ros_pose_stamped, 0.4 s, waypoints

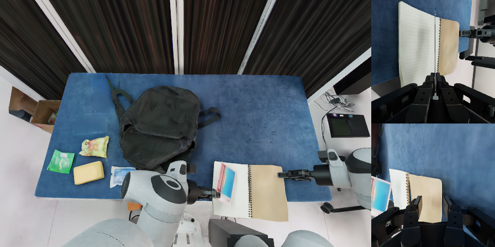R 283 -401 31, 4 76 -64, -4 -64 -76, 35. L 206 -112 108, -4 -79 -62, -1 -62 79, 3. Camera 181 -2 840, 37 0 -93, 1 -100 1
right_pose: {position: {x: 0.2828, y: -0.4007, z: 0.0309}, orientation: {x: -0.906, y: 0.025, z: -0.013, w: 0.421}}
right_gripper: {position: 0.0351}
left_pose: {position: {x: 0.2056, y: -0.1118, z: 0.1082}, orientation: {x: 0.899, y: -0.015, z: -0.015, w: 0.438}}
left_gripper: {position: 0.0030}

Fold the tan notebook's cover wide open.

right_pose: {position: {x: 0.2827, y: -0.4007, z: 0.0308}, orientation: {x: -0.906, y: 0.025, z: -0.013, w: 0.421}}
right_gripper: {position: 0.0349}
left_pose: {position: {x: 0.2054, y: -0.1184, z: 0.0967}, orientation: {x: 0.898, y: -0.006, z: -0.007, w: 0.441}}
left_gripper: {position: 0.0000}
